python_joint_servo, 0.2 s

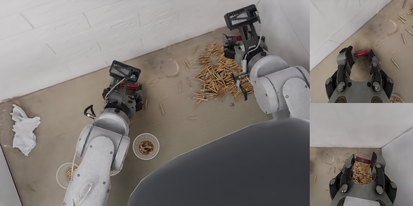R joints -98 -76 89 -117 -79 9 49, 428 -267 90, 76 0 -65, -1 -100 -1, 48. L joints 80 -76 -53 -95 83 -2 -39, 411 24 24, 60 -41 -69, -63 -77 -9, 43. Camera 192 35 1024, 15 -6 -99, -35 -94 0
right.servo_j([-1.717, -1.332, 1.549, -2.035, -1.380, 0.149, 0.846])
right.gripper.move(0.048)
left.servo_j([1.399, -1.327, -0.920, -1.655, 1.448, -0.042, -0.686])
left.gripper.move(0.043)

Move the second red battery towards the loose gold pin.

right.gripper.move(0.041)
left.servo_j([1.396, -1.329, -0.919, -1.645, 1.448, -0.042, -0.681])
left.gripper.move(0.062)
